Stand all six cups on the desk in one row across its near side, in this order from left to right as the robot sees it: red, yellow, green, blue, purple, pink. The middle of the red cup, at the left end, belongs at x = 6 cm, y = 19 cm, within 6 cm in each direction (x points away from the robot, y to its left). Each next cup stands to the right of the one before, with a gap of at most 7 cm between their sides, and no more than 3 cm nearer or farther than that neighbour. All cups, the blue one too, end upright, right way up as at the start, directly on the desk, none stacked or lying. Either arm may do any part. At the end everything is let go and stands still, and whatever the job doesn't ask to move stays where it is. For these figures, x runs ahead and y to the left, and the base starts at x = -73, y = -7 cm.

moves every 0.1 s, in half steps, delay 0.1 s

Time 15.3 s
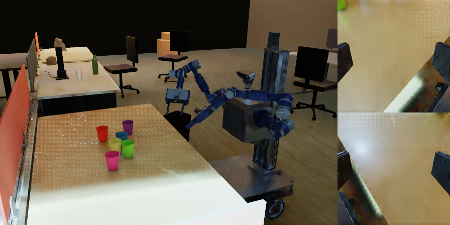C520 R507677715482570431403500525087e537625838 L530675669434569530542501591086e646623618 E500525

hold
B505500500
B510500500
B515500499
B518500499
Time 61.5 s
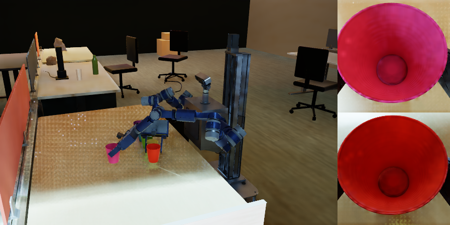C520 R478695619497570429400500504075e486654744 L426687604429569511516500599073e552636583 E500524

R512502515
R512504519
R514508520
R513512517
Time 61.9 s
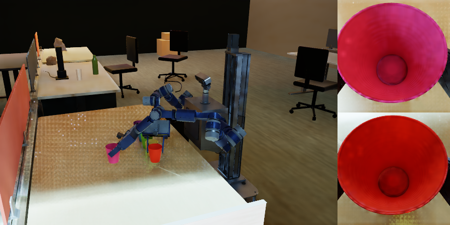C520 R481697622497570429400500505075e484649748 L426687604429569511516500599073e552636583 E500524

R512516515
R507514509
R503510503
R501512503
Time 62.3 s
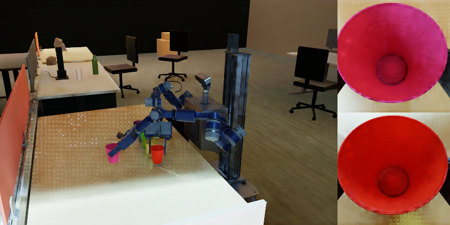C520 R483700625497570429400500504075e482645751 L426687604429569511516500599073e552636583 E500524

R501516503e502490507
R501514503e502490505
R499508502
R500504500497500501514
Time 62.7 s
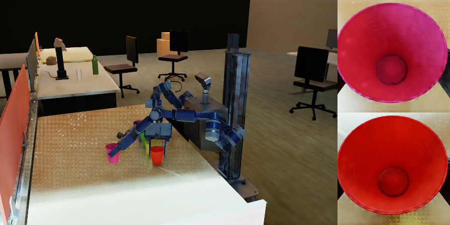C520 R483702625497570429400500505075e482644752 L426687604429569511516500599073e552636583 E500524

R500500500498500499512
R500500500500500500506
hold
hold
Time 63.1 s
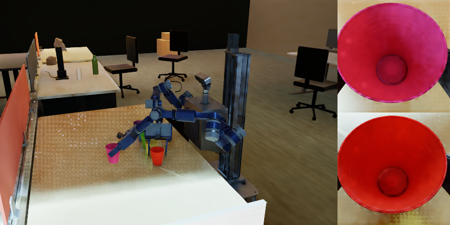C520 R483703625497569428400500505087e482644752 L426687604429569511516500599073e552636583 E500524

hold
R500478511
R501454520
R500424530
R500404540
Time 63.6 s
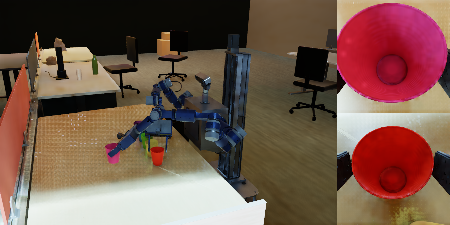C520 R483696628497570428400500504087e482640755 L426687604429569511516500599073e552636583 E500524

R499412538
R500428530
R501462515
R501490504
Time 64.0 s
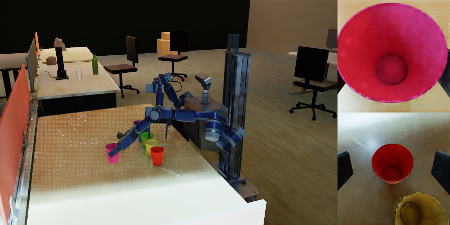C520 R483680635496570428400500505087e483632761 L426687604429569511516500599073e552636583 E500524

hold
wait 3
R481494510501504503500e497494508
R426484540502516505500e490478533
R358466581503532510500e484458569
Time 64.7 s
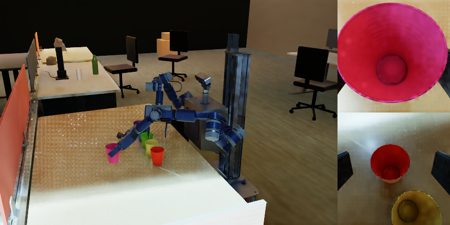C520 R480679637494570429400499507087e482630765 L426687604429569511516500599073e552636583 E500524

R302450631503548514500e481446601
R272438680501560515500e483440630
R266440726498566510500e489446653
R281450761496570505500e496458664
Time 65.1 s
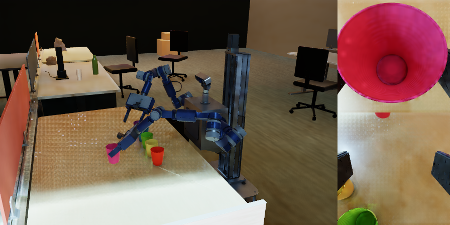C520 R438669668463569439410490543087e479620786 L426687604429569511516500599073e552636583 E500524

R312470779496570501500e504476667
R355496773493564495500e508494660
R399518746490556492500e512508645
R436530702490546492500e514518622
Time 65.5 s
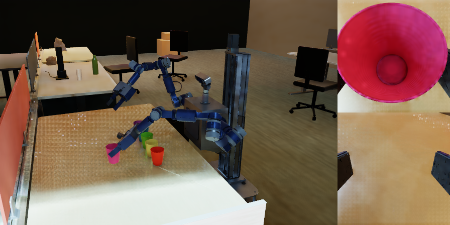C520 R402666725438568461442493581087e479615818 L426687604429569511516500599073e552636583 E500524

R464534647492532493500e511520589
R483524583496518494500e506514553
R495508532497506497500e503506520
R500502506
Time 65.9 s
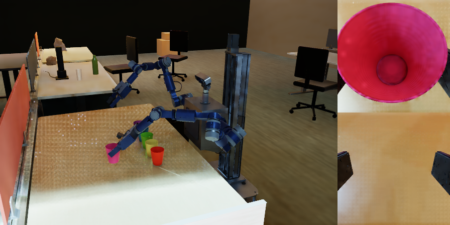C520 R395672752435570472460499592087e481618835 L426687604429569512516500599073e552636583 E500524

hold
hold
hold
L496498505e496500505
L486492522497504501490e484494515
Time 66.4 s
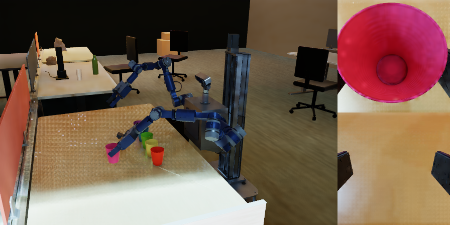C520 R395672752435570472460500592087e482618836 L426687605429569512516500599073e551635584 E500524

L472484549496508501490e469488534
L459476579493510502490e456486552
L453474608493512502490e446484568
L449476637493516502490e438486584
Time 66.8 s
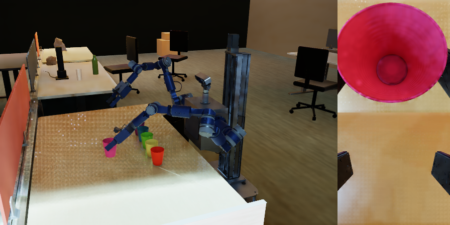C520 R395672752435570471460500592087e482618836 L419683617428569513522504598073e544633592 E500524

L450480665492522504490e435492598
L457488693495524502490e435500611
L469500716496526501490e437508622
L487512733497530501490e445518629
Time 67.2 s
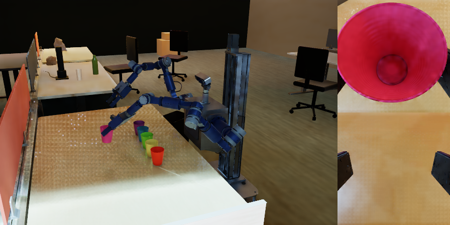C520 R395672752435570471460500592087e482618836 L409678653430568521536509593073e531632613 E500524

L504524744501532498490e454526630
L523534744501530496490e464536631
L542544740503530497490e474542627
L557548722504530495490e486544616
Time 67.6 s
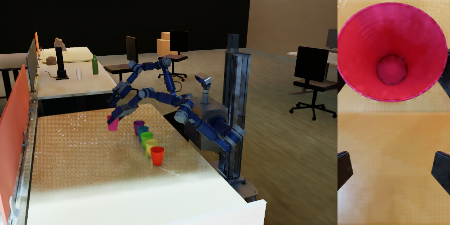C520 R395672752435570471460500592087e482618836 L411683703437568536556508583073e522638640 E500524

L565548698505526493490e494546606
L568548671505524493490e500544589
L563540637505520493490e504538572
L552530599504514495490e505528551
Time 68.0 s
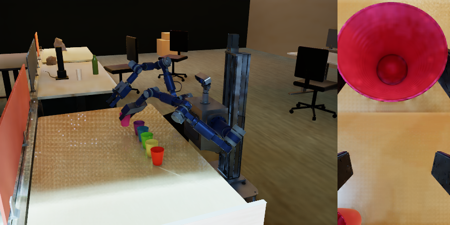C520 R395672752435570471460500592087e482618836 L424693742448569550570502571073e521646660 E500524

L530518558503508497490e505516527
L512506521e502506511
L501502503
hold
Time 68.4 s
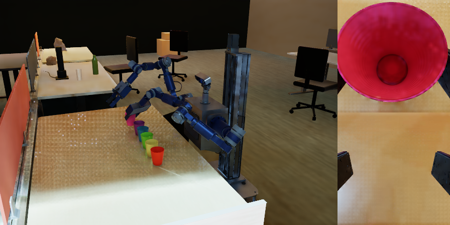C520 R395672752435570471460500592087e482618836 L430696753452569554574499567073e522649666 E500524

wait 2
L511502500
L522504497
L525504496
L522506497
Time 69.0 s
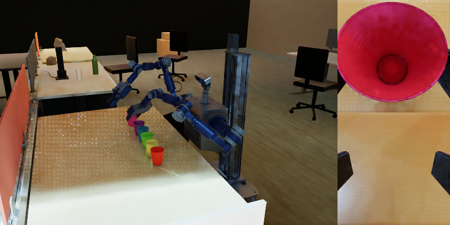C520 R395672752435570471460500592087e482618836 L433697753452570554574499567073e522646663 E500524

L520512497e501486475
L518516496e498492476
L511514498
L504510499
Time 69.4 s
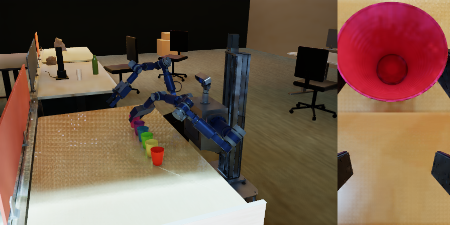C520 R395672752435570471460500592087e482618836 L438700753452570554574499567073e523642659 E500524

L503512499
L503516499
L502512501
L500508500
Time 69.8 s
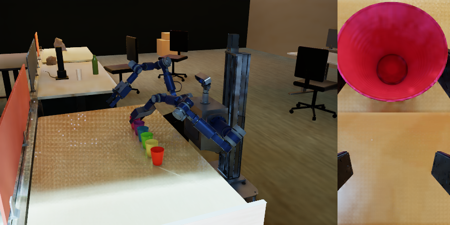C520 R395672752435570471460500592087e482618836 L438703752452569554574499567073e523642658 E500524

L500504500497500501514
L500502500497500501514
L500500500500500500507
hold
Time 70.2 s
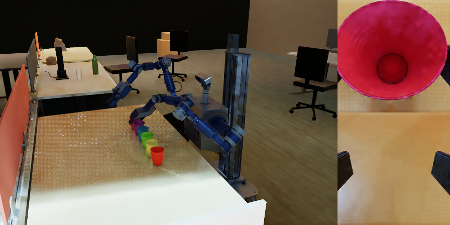C520 R395672752435570471460500592087e482618836 L438703752452569553574500567086e523641658 E500524

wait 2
L507478492
L514454486
L520424475
L526404469
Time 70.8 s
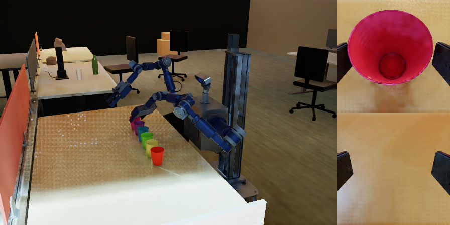C520 R395672752435570471460500592087e482618836 L440697750452570553574500567086e525638656 E500524

L523410472
L521428478
L510462489
L501490496e496502492
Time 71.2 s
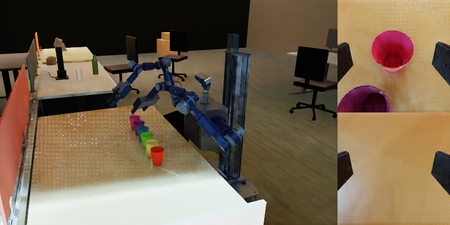C520 R395672752435570471460500592087e482618836 L445680745451569553574500567086e529630651 E500524

Le494506494
hold
hold
hold
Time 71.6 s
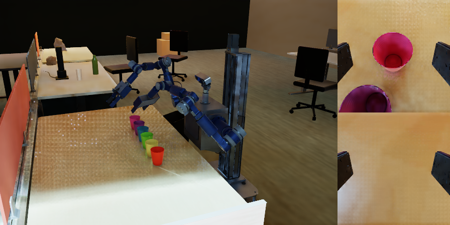C520 R395672752435570471460500592087e482618836 L445680745451569553574501567086e529630650 E500524

hold
hold
hold
hold
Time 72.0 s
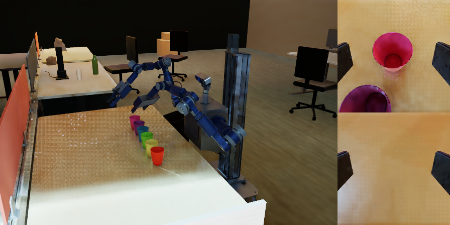C520 R395672752435570471460500592087e482618836 L445680745451569553574500567086e529630650 E500524

hold
hold
hold
hold
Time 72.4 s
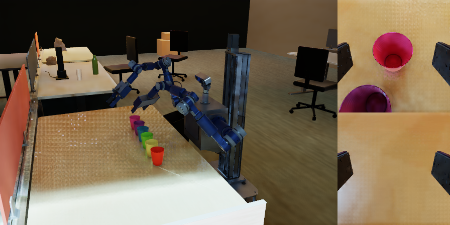C520 R395672752435570471460500592087e482618836 L445680745451569553574500567086e529630650 E500524

hold
hold
hold
hold
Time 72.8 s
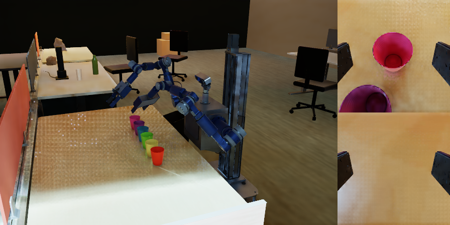C520 R395672752435570471460500592087e482618836 L445680745451569553574500567086e529630650 E500524

done
